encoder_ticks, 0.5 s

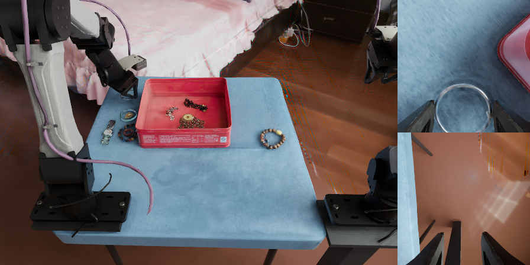R joints -10 67 63 -66 -3 -10, 243 -345 193, 32 0 -95, -1 -100 0, 33. L joints 3 111 68 -30 14 42, 406 292 38, 30 -22 -93, -65 -76 -3, 50. Camera -314 47 557, 72 3 -70, 2 -100 -1
1931,2815,2760,1291,2010,1938,33,2081,3308,2821,1706,2203,2523,50

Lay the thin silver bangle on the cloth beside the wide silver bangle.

1931,2815,2760,1291,2010,1938,33,2074,3325,2799,1718,2194,2509,37
